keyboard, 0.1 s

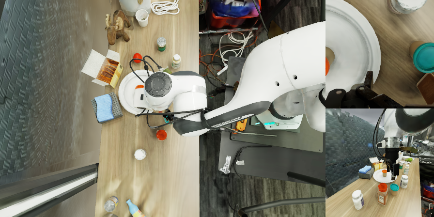R -14 830 137, 1 100 -3, 66 -3 -75, 83. Camera 932, -1 99 17, 100 1 0

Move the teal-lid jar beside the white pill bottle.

> d5 f2 s5 q1
